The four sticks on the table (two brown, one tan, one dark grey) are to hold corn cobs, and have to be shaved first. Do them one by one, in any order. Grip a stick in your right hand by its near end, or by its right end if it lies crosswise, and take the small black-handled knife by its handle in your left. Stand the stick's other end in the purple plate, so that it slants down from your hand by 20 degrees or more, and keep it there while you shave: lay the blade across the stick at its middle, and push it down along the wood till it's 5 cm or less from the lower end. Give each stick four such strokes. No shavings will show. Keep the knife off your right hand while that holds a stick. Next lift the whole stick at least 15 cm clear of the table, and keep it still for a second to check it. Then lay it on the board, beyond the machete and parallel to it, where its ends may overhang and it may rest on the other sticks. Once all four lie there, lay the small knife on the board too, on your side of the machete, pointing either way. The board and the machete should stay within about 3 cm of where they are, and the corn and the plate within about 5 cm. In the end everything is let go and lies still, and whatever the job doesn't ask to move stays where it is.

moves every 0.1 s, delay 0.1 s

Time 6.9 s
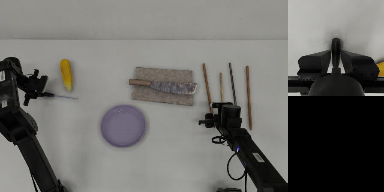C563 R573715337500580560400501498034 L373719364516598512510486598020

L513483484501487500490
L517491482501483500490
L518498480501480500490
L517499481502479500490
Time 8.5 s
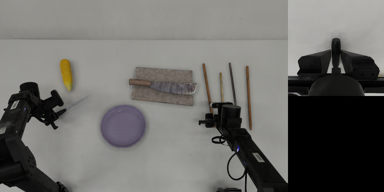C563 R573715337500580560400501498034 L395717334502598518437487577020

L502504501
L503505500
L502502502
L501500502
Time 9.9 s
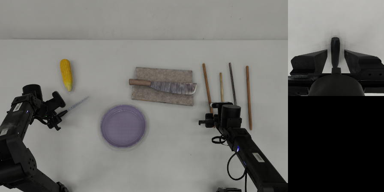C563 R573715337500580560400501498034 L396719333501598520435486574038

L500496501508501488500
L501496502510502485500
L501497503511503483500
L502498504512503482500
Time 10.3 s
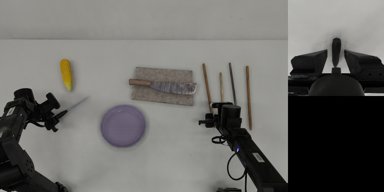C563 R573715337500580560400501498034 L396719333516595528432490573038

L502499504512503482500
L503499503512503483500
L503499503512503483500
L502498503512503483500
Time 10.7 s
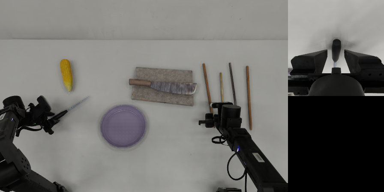C563 R573715337500580560400501498034 L397719333536584540432495573038

L501498503512503483500
L502498502512503483500
L502498501512503483500
L502498501512503482500
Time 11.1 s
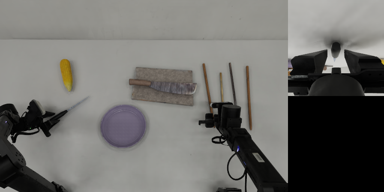C563 R573715337500580560400501498034 L397720334554568550433499574038

L502498501510502485500
L502497501508501488500
L501496501506501494500
L500497500503501497500
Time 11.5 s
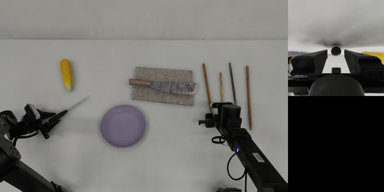C563 R573715337500580560400501498034 L398720334565553555434503575038

hold
hold
hold
hold
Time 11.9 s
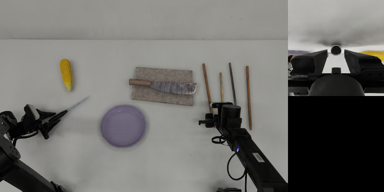C563 R573715337500580560400501498034 L398720335566551555435502576038

hold
hold
hold
R500504500 L499505499
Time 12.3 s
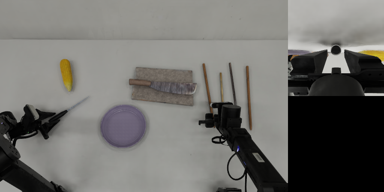C563 R573715337500580560400501498034 L398719334566550556435502576038

R500508500 L498509498
R500509500 L498511498
R501507500 L498508498500501501500
R501506501 L498508498
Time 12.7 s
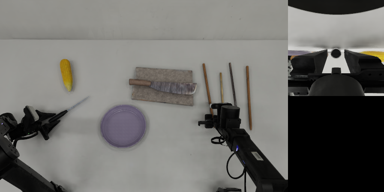C563 R573718337500580559400501498034 L398721334567548557434503575038

R500508500 L498508498498501503500
R500508500 L498508497498501503500
R500507500 L498508497498501503500
R500507498 L498508497497501504500
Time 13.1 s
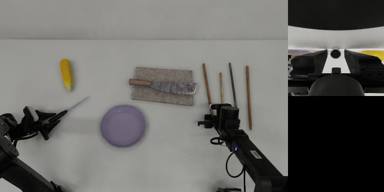C563 R573719337500579561400501499034 L398721334568546557435503576038

R500506496 L498508497497501504500
R500507495 L499507498497501503500
R500507495 L498507498498501503500
R500506495 L498507498498500503500
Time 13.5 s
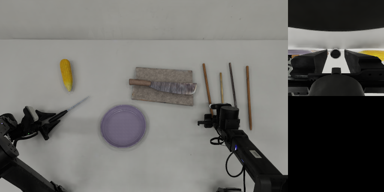C563 R573719338500579562400501499034 L398721334568546557435503576038

R500507495 L499506497498500503500
R500506495 L499506497498500503500
R500505495 L499506498497500503500
R500505496 L499506497497500502500
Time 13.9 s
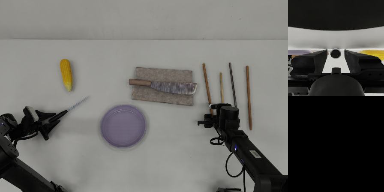C563 R573719338500578562400501499034 L398721334568546557435502576038

R500504496 L499506497497501502500
R500504496 L499506498497501503500
R500504497 L499506498498501503500
R500504497 L499506497498500502500
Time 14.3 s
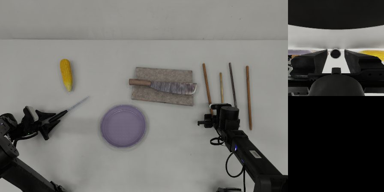C563 R573719338500578562400501498034 L398721334568547557435502576038

R500503497 L499506498498500503500
R500503497 L499506498498500502500
R500504497 L499506498497501502500
R500503497 L499506498497501502500
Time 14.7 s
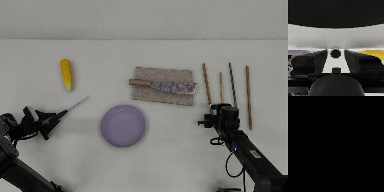C563 R573719338500578562400501498034 L398721334568547557435502576038

R500503497 L499506497498501502500
R500504497 L499506498498500503500
R500504497 L499506498498500502500
R500503497 L499506498498500502500
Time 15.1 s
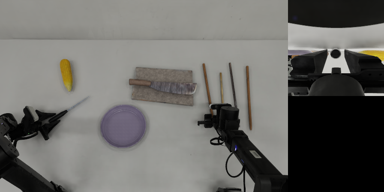C563 R573719338500578562400501498034 L398721334568547557435502576038

R500503497 L499506498498501502500
R500503497 L499506498498501502500
R500500497 L499500498498501502500
R500496497 L499495497498501502500
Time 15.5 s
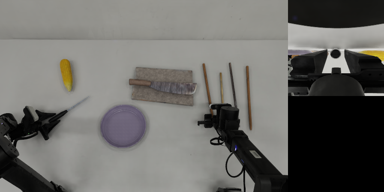C563 R573719338500578562400501498034 L398721334568547557435503576038

R500497497 L499496498
R500499498 L500497499
R500499500500500500466 L500497500501499499462
R500498501500500500466 L500497500501499499462
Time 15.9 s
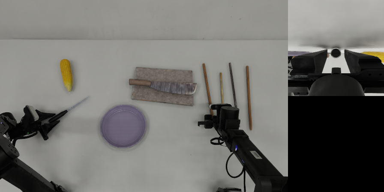C563 R573719337499580560400500498027 L398721334567550555436503577031

R503498501500501499480 L500497501501499499476
R504498501501502499490 L499497501501499499481
R504498502501502499490 L499497501501500499481
R503498502501501499490 L500497501501500499481
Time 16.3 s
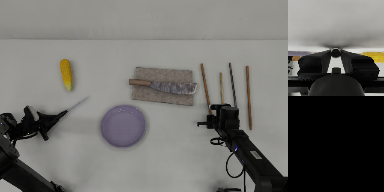C563 R572719337498580560400499497010 L398721333567550555436503576020

R503498502 L500497501
R503498501 L500497501
R502498501 L500497501
R501498501 L500497501
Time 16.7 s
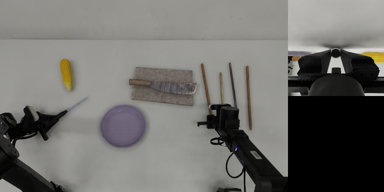C563 R572719337498580560400500497010 L398721333567551555436503576020

R500485501 L504484499
R500472501 L507471496
R493455499500496500490 L521458488499498497490
R485444498500491500490 L534451483497497493490
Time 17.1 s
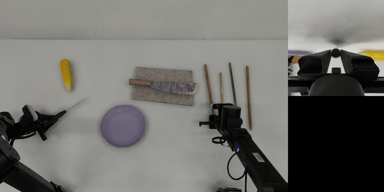C563 R574715335502582557400503499010 L398716332565554554435501576020

R480456495499487499490 L540459482496497492490
R479474491498485499490 L538471482495497491490
R478483491497485500490 L536477483495496492490
R482484498500489501490 L525482490498497493490
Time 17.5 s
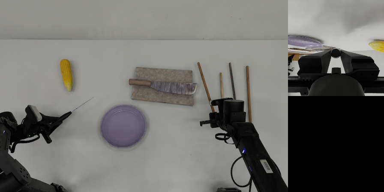C563 R570703331499585552401506487010 L410705324565555553433508574020

R482483499501489501490 L525481491498498493490
R480482496501487501490 L529479487497498493490
R477479495500485501490 L536474483497497493490
R481483498501489502490 L526481489498498493490
